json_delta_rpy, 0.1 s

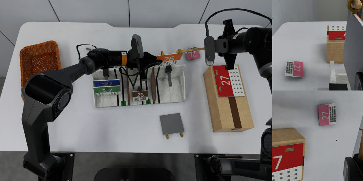R 400 -297 287, 50 6 -87, 86 12 50, 16. L 377 -87 224, 15 -96 -26, -99 -14 -4, 5. Camera -5 3 877, 37 -1 -93, 0 -100 1

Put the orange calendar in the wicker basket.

{"right": {"position": {"x": 0.6, "y": -5.1, "z": 0.4}, "rotation": {"roll": 0.1, "pitch": 0.1, "yaw": -0.1}, "grip": 0.00}, "left": {"grip": 0.00}}
